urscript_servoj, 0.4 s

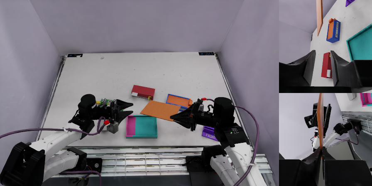R joints 8 28 29 -28 -55 88, 137 -125 246, 40 88 -27, -43 -8 -90, 3. L joints -25 60 21 29 62 64, 208 56 196, 4 -100 -9, -57 5 -82, 35. Camera -172 7 881, 56 1 -83, -2 -100 -2
servoj([0.1326, 0.4821, 0.5036, -0.4973, -0.9561, 1.5413]) # right
rq_move(246) # right
servoj([-0.4371, 1.0550, 0.3602, 0.5134, 1.0800, 1.1255]) # left
rq_move(149) # left

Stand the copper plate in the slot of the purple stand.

servoj([0.1105, 0.4726, 0.5603, -0.5133, -0.9562, 1.6843]) # right
rq_move(255) # right
servoj([-0.3696, 1.3462, 0.3121, 1.3548, 1.3075, 1.2340]) # left
